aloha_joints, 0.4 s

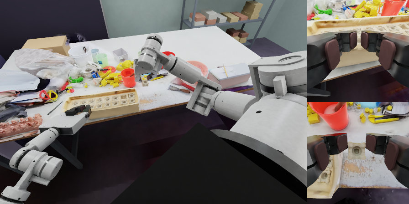R joints 144 -70 50 90 20 -104 -121, 680 -526 139, 48 -22 -85, -47 -88 -3, 35. L joints -115 -97 147 -74 2 35 -25, 750 -120 103, 63 -61 -47, -70 -72 1, 22. Torso joints 328. Base. Head -42 48. Camera 45 -42 785, 50 -45 -74, -67 -74 -1
[-2.011, -1.699, 2.574, -1.295, 0.042, 0.603, -0.436, 0.21, 2.507, -1.214, 0.873, 1.575, 0.355, -1.817, -2.120, 0.35, 0.328, 0.000, 0.000, 0.000, -0.736, 0.836]

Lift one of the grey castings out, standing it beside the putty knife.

[-2.011, -1.699, 2.574, -1.295, 0.042, 0.603, -0.436, 0.21, 2.512, -1.202, 0.934, 1.547, 0.372, -1.835, -2.182, 0.34, 0.328, 0.000, 0.000, 0.000, -0.735, 0.836]
